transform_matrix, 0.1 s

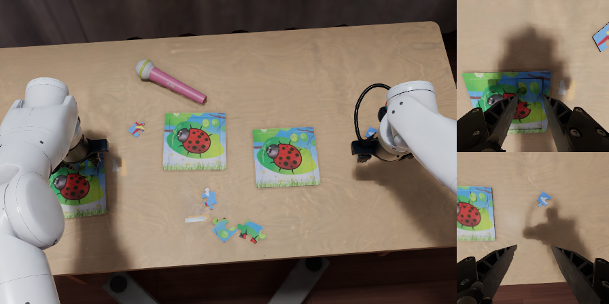R 437 -367 103, 6 -7 -100, -5 -100 7, 57. L 508 273 23, -10 -2 -99, 3 -100 1, 39. Camera 90 -11 1091, 37 -4 -93, -10 -99 0
right matrix: 0.997 -0.048 0.060 0.437 -0.044 -0.997 -0.068 -0.367 0.063 0.065 -0.996 0.103; gripper: 0.057
left matrix: 0.995 0.025 -0.101 0.508 0.023 -1.000 -0.017 0.273 -0.102 0.014 -0.995 0.023; gripper: 0.039

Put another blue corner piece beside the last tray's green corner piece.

right matrix: 0.997 -0.049 0.059 0.437 -0.045 -0.997 -0.069 -0.367 0.062 0.066 -0.996 0.103; gripper: 0.058
left matrix: 0.994 0.024 -0.105 0.506 0.023 -1.000 -0.014 0.272 -0.106 0.012 -0.994 0.020; gripper: 0.036
